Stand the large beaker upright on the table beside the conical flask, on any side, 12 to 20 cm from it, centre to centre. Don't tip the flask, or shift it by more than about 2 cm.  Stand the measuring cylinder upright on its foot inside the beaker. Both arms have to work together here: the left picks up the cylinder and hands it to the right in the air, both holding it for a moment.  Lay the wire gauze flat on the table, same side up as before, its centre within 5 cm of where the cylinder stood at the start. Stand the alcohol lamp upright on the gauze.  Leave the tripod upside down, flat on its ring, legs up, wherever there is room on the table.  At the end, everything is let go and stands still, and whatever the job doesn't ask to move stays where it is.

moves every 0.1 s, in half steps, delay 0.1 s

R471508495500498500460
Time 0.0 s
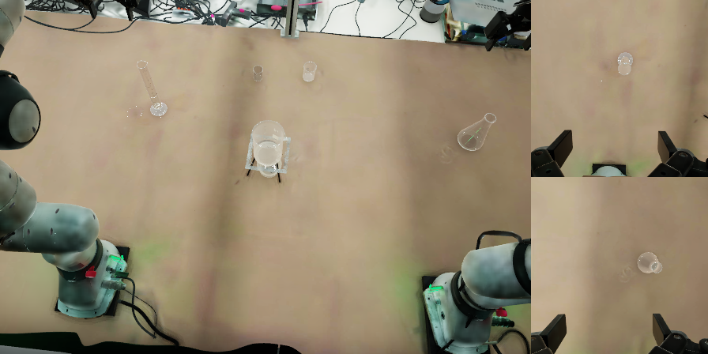C565 R652688423501600500600499504089e644631306 L407690445499599486600500494089e384633339

R444516490500496500460
R417524484500494500460
R403528481500494500464
R401530477502496501473
R428522481504498502483
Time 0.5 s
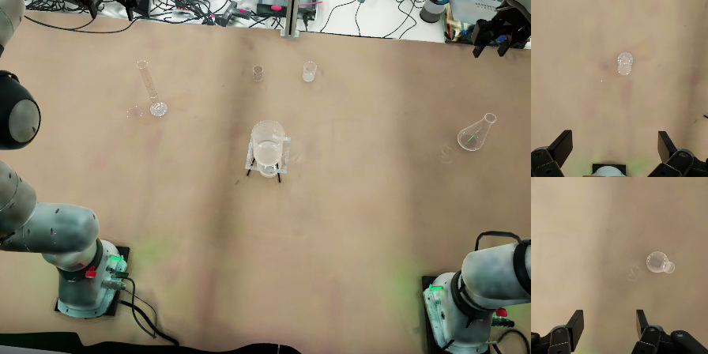C565 R641691422502600498600498508053e643630305 L407690445499599486600500494089e384633339

R432520478504498502492
R427522478505498503500
R415524476505496503500
R429520479
R426520477
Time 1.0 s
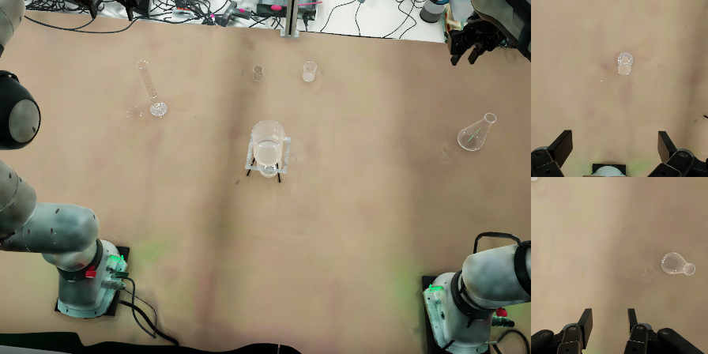C565 R625695419502600499599498512041e641630304 L407690445499599486600500494089e384633339

R423522478504498502500
R414526478503498504500
R431520480
R428522481504498505500
R426522482504498505500
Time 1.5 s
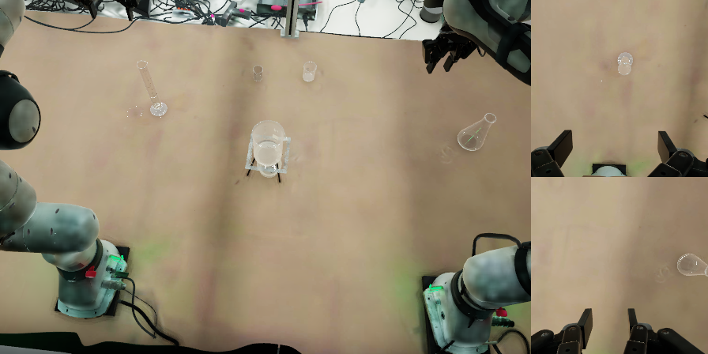C565 R612699417502600499599498515041e639630303 L407690445499599486600500494089e384633339

R413526479503496504500
R430520482
R426522482
R423526487503498504500
R412530486
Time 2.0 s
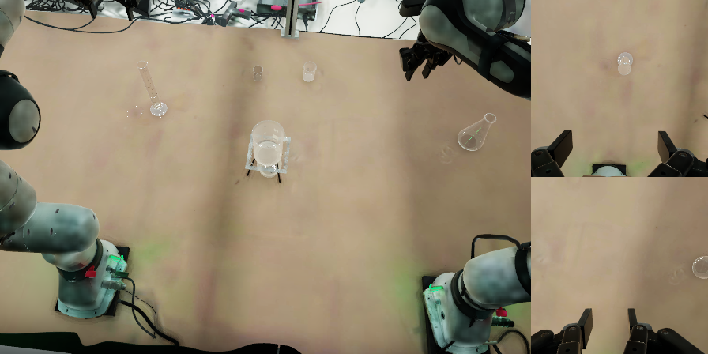C565 R599702414502600499598498519041e638630303 L407690445499599486600500494089e384633339

R428526490503498504500
R426526489503498504500
R422526489501498503500
R414528487501496503500
R428524490
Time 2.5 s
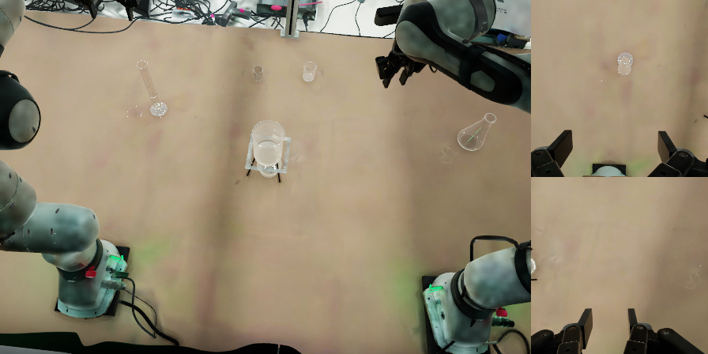C565 R586706411502600500598498522041e636631304 L407690445499599486600500494089e384633339

R425522491
R422522493501498503500
R410522494503496504500
R426516498
R423518499
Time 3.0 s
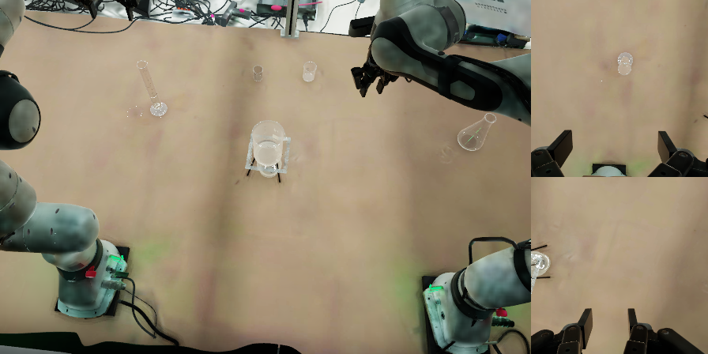C565 R571711407501600500597499526041e633632307 L407690445499599486600500494089e384633339

R420518499501498503500
R411520499502496501500
R427516501
R424518501
R420518504503498499500
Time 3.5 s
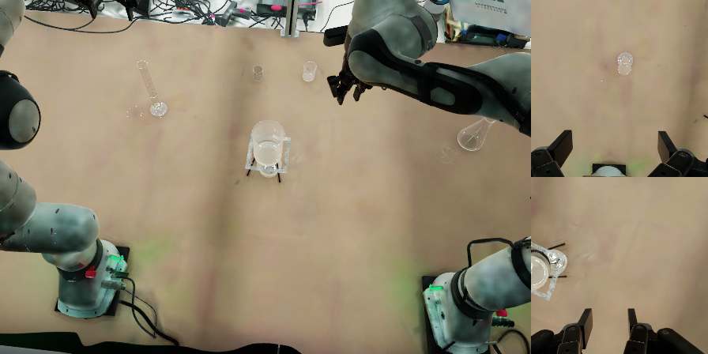C565 R557715404500600499596500529041e629633311 L407690445499599486600500494089e384633339

R412520502503496499500
R428516506
R425518504503496499500
R419520506503496499500
R414520503
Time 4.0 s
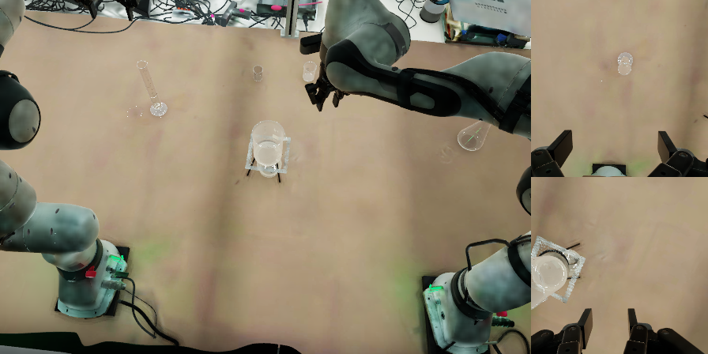C565 R544719402500600499595500532041e625636317 L407690445499599486600500494089e384633339

R426518505502498501500
R433516506502498501500
R442512509
R447510509504498500500
R452508508
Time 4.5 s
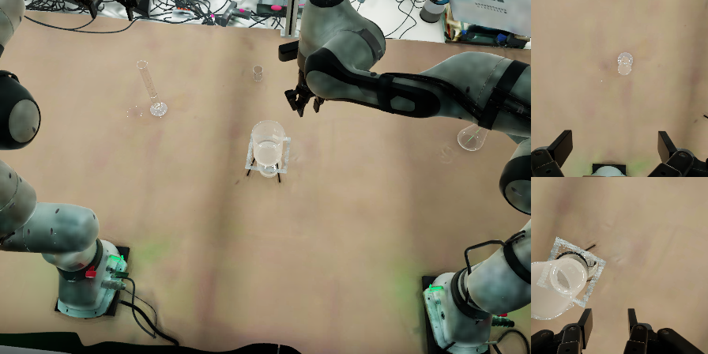C565 R532722400500600498594501535041e620639322 L407690445499599486600500494089e384633339

R459506507
R466506508
R470504509
R472504510503500499500
R473504508
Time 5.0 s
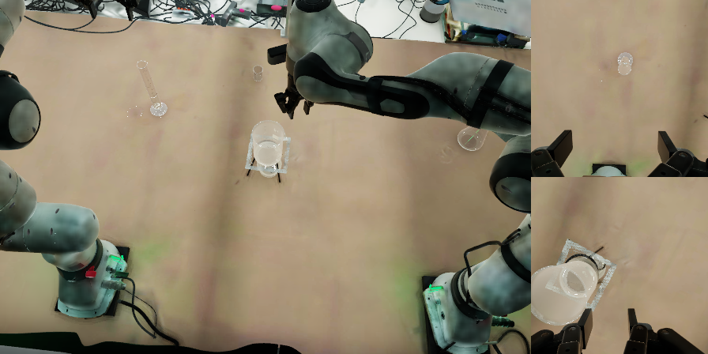C565 R526724399500600499593500536041e617641325 L407690445499599486600500494089e384633339

R473504508
R480502507
R486500508
R493498508
R495498509
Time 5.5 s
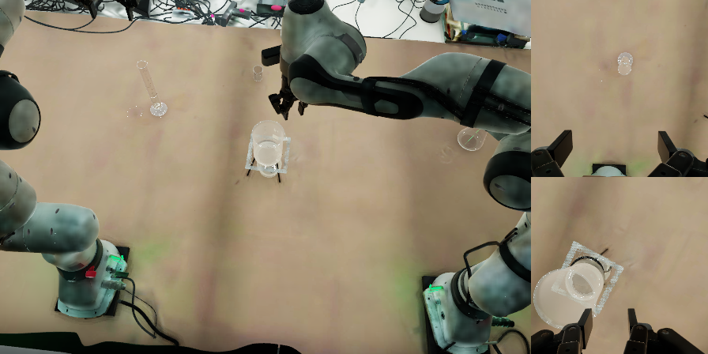C565 R523725399500600499593501536041e615642326 L407690445499599486600500494089e384633339

R498498508
R499498506
R499498506
R499498506
R499498506
R499498506
R499498506
R497498505
hold
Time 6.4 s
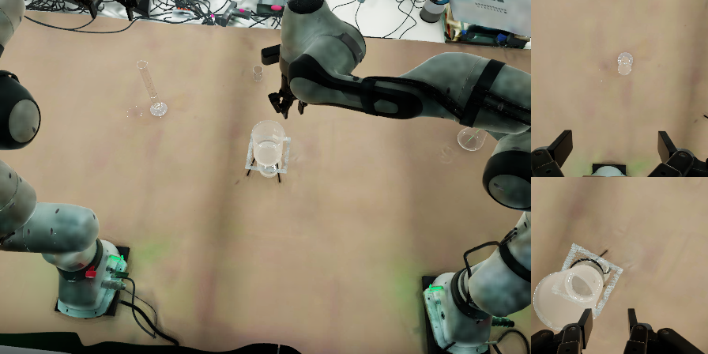C565 R523725400500600500593500536041e615643326 L407690445499599486600500494089e384633339

hold
hold
hold
hold
R502500496
R493514492498498499500
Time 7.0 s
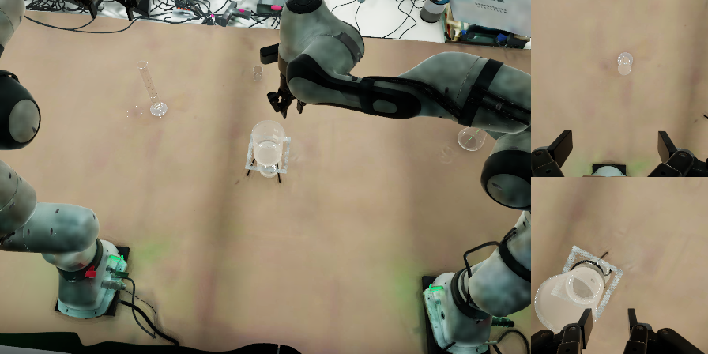C565 R522725401500600500593500536041e615643327 L407690445499599486600500494089e384633339

R483530486500496500500
R472542480500494500500
R466552479500492500500
R469546485501494503500
R474538493503496504500
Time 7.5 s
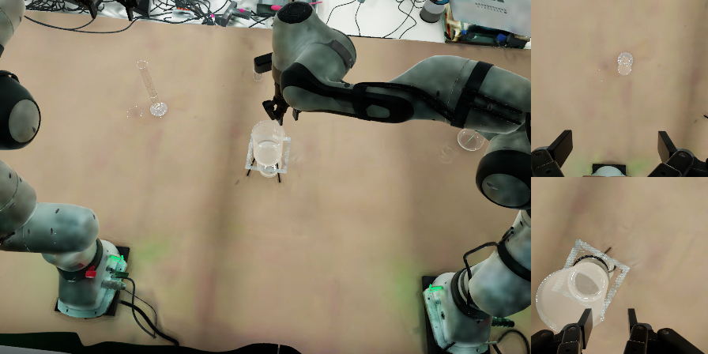C565 R519730397502600499592499539041e613645328 L407690445499599486600500494089e384633339

R484522500
R491510504
R495504504
R495502504
R495520504
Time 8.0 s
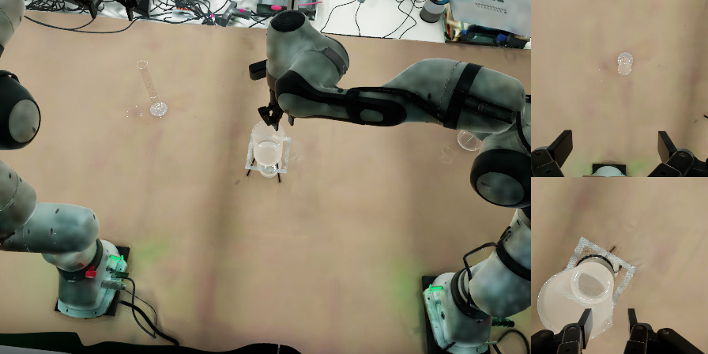C565 R517733396502600498592499540041e611646329 L407690445499599486600500494089e384633339

R495536504
R496538503
R499544502
R500540500
R502538501
R502532501
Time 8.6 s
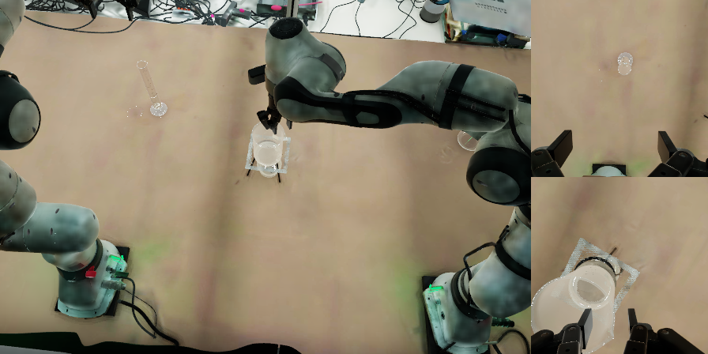C565 R516739396502600498592499540041e610647330 L407690445499599486600500494089e384633339

R504526502
R504524502
R504522502
R504524502
R504524502
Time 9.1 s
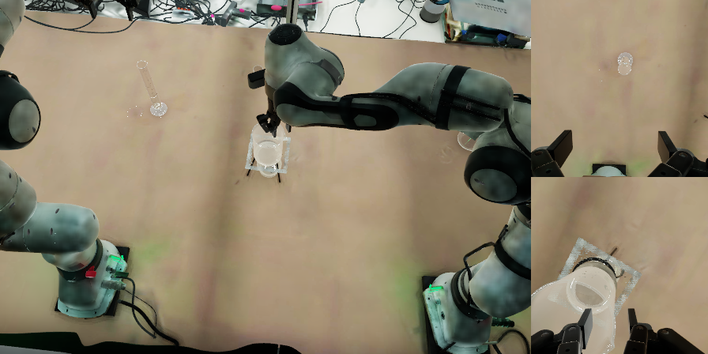C565 R516743396502600498592499540041e610648331 L407690445499599486600500494089e384633339

R505520503
R505516503
R505510503505500503460
R505508503505500503460
R505506503504500505462
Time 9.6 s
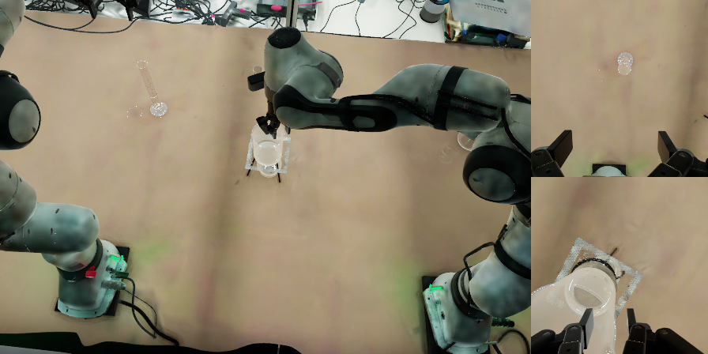C565 R516745396502600498592499540029e610648332 L407690445499599486600500494089e384633339

R506506501503500504472
R506506501503500504481
R506506501503500504491
R506506501
R506506501
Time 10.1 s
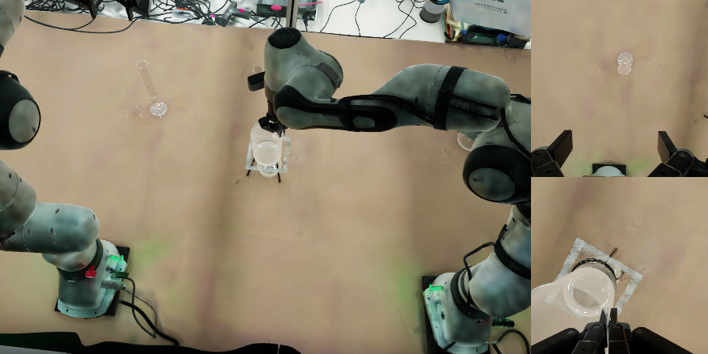C565 R516745396502600498592499540004e610648332 L407690445499599486600500494089e384633339

R506506501
R506506501
R506506501
R506506501
R504504502
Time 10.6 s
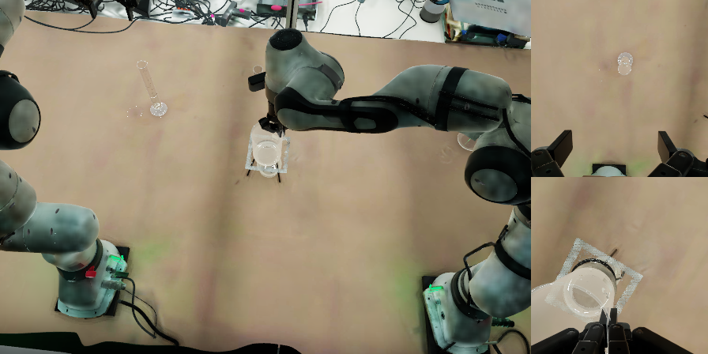C565 R516745396501600499592499540004e610648331 L407690445499599486600500494089e384633339

R504504502
R504504502
R504504502
R504504502
R504504502
R504504502
R504504502
R504504502
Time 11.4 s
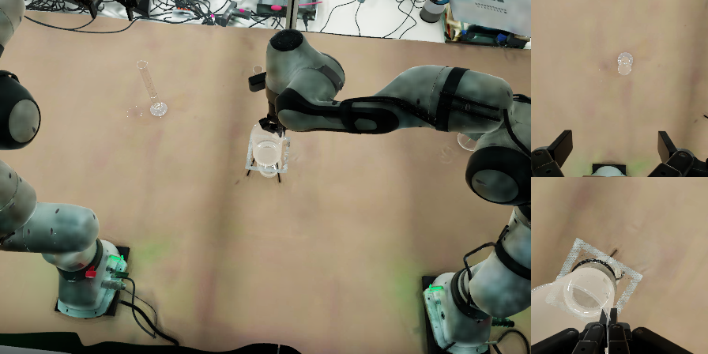C565 R516745396501600500592500540004e611647330 L407690445499599486600500494089e384633338

R507478504 L491508504504510497500
R509452505 L484518507507518495500
R536442513 L474528511511530492500
R558434519 L465532510513536489500
R566438513 L467526502513532489500
R583454511 L470524497511532488500
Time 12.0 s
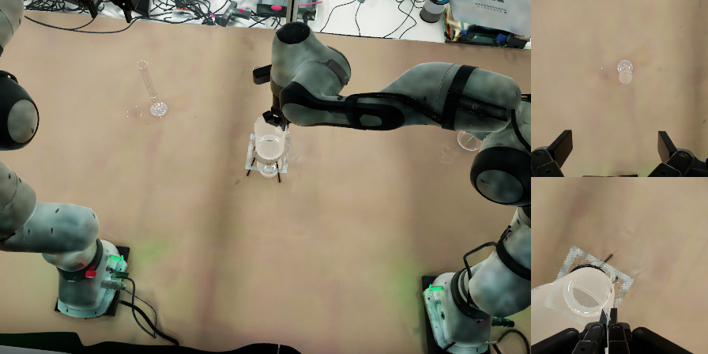C565 R520739401499600502592500539004e613645329 L404695449501600491598498479089e383632337

R592468507495498497497 L473522494511530488500
R602478506495496497497 L475522495513532489500
R582482500494496499497 L481516494510526490500
R581482502 L481518494510526490500
R579482505 L480518496510528490500
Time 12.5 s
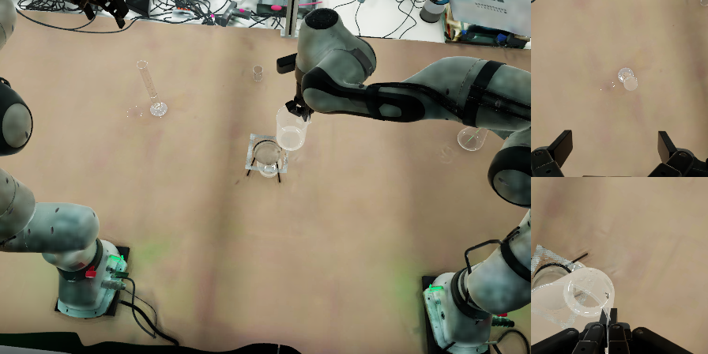C565 R535738406501600501592499538004e619641326 L400699451504600496593495464089e382631334

R585484511499498502497 L478522499513530489500
R569484508 L481516497510524490500
R570486509 L480518496510524490500
R572488510498498504497 L480518496510526490500
R580490512 L478520499513530489500
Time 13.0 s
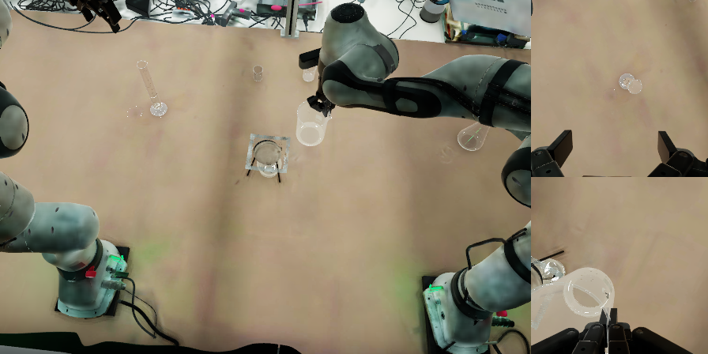C565 R551738410502600501593498537004e624638323 L395704453509600501585493449089e381631331

R565488511497500505497 L481516497510524490500
R567490512 L480516496510526490500
R567492512500500504497 L481518497510528490500
R575494514500502504497 L478520499513530489500
R559492510 L483516498510524490500
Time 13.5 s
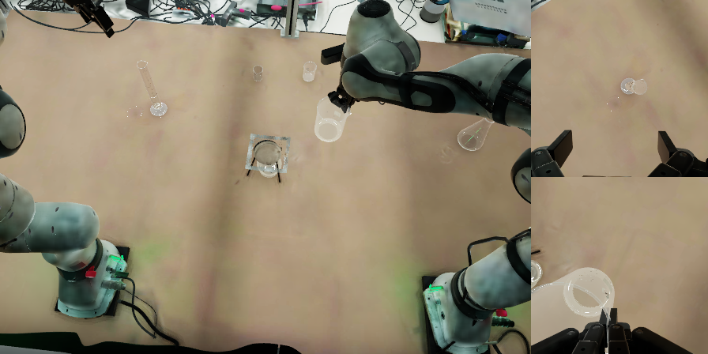C565 R564740415502600500594498535004e628637321 L392707454514599504577492436089e380631330

R562494512 L481516497510524490500
R566494513500500504497 L480516498512526491500
R573498517500502504497 L479518500513530489500
R559494514 L483516498510524490500
R560494515500502504497 L482518499510524490500
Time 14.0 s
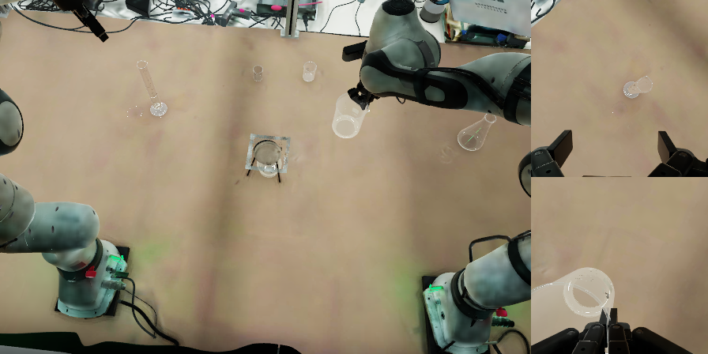C565 R581743420502600500595498531004e631636321 L387712456520598507564493423089e379631330

R562496516 L481518501512526491500
R570496518500502504497 L479522505512530491500
R556494515 L484520505509524491500
R559494517500502504497 L484524507510524490500
R561496518 L486530508509526487500
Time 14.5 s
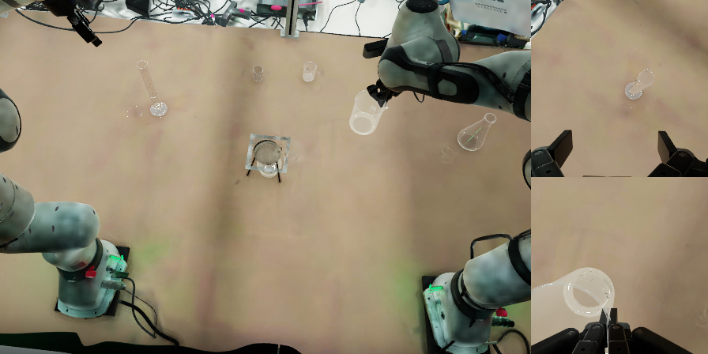C565 R593745424502600500596498528004e634635321 L384715456525596509552495415089e378631331

R568498522502502505497 L485534510510528485500
R554496518 L486530508509522487500
R556496519500502504497 L488534509510522485500
R559498521 L493538508510522482500
R565500527499502506497 L493544508511526481500
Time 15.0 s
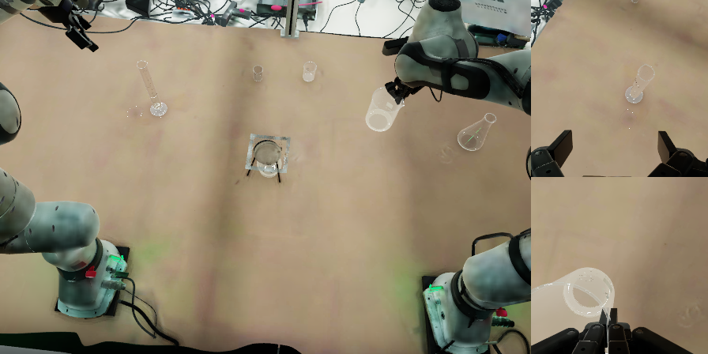C565 R609748428502600500597498524004e636636322 L382721458535593510538496408089e376632334

R551500524 L494538506509520484500
R555504528499502506497 L496542507508518482487
R556506531 L502544505507518479487
R565508536500502504497 L504550505507520474489
R548506533 L502542501505518478500
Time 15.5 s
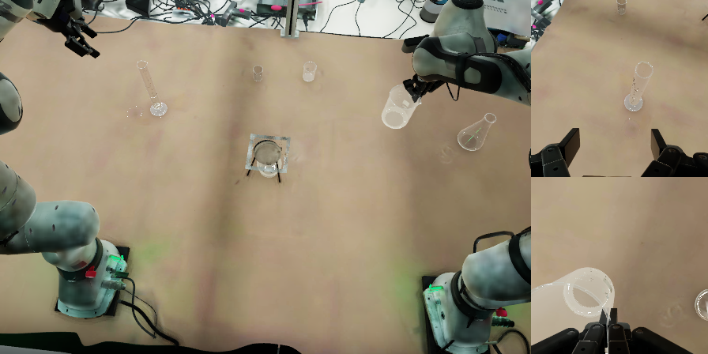C565 R623750432502600500598498521004e639636324 L382730459547588510526497404076e375633340

R552504538 L505546498504516477500
R555504542500500504497 L511548497503516474500
R563504546500502504497 L515552497505518471500
R551502544 L511542497503514474500
R553504545500502504497 L510544499503514474500
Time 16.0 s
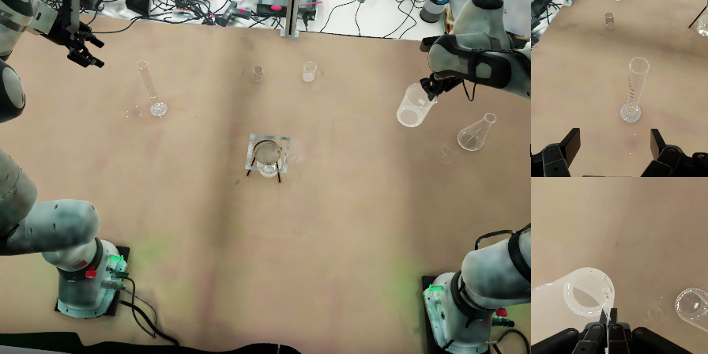C565 R637753435502600500599498517004e642638327 L383740458559580507517496402076e373636347

R555508549 L513544501502514471500
R562510553499502506497 L517548502504516468500
R549506548499500506497 L512538507503514474500
R546524546 L510542510504514472500
R541538546500498504497 L514544512503516470500
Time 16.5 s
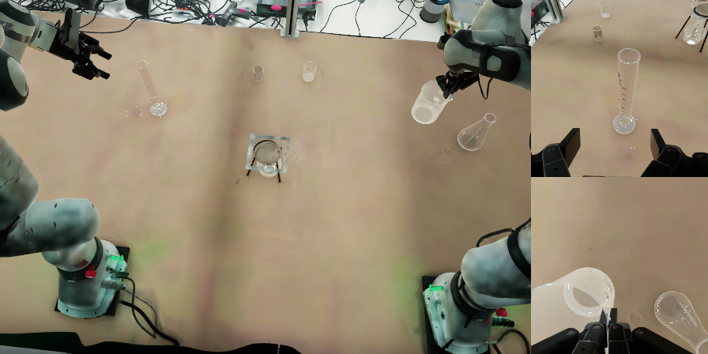C565 R651756440502600500599498513004e645640332 L385750457571571503509495401076e369641356

R543554547 L517548511504516468500
R530544542 L511538513503512474500
R524554539500498504497 L515550515504514468500
R518558537502496505497 L517554514504516463500
R511550534502496505497 L516550513505516466500
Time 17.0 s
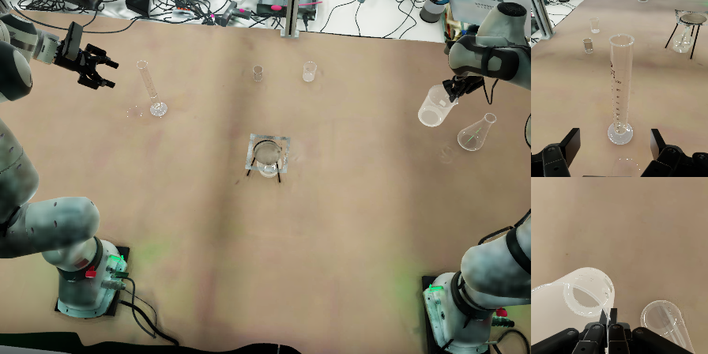C565 R659767443502600500599498512004e647644338 L388759456582558498500496400076e365649366

R506540531499496506497 L512554516505516466500
R499528527500496504497 L512546516504514468500
R493516528500496504497 L511538517505512471500
R492510527502496505497 L509530516505510475500
R491506525502496505497 L506522517503510479500
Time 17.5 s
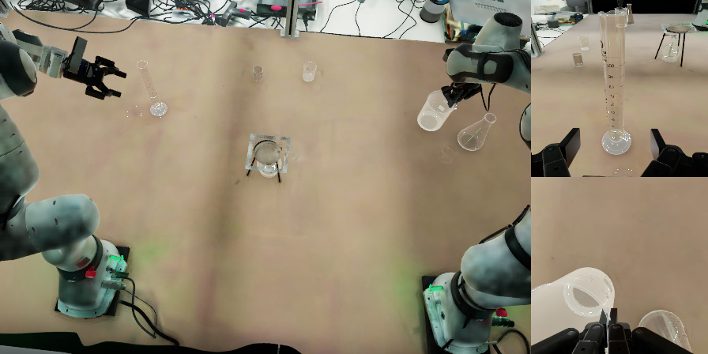C565 R661774444502600499599498512004e648648343 L390769455589545493493498400076e360659375

R492502523502496505497 L505510516502508483500
R492504523500496504497 L503500515502506488500
R491506520500496504497 L501494514503504490500
R490510522500496504497 L500490512502502492500
R490514522500496504497 L500488509501502494500
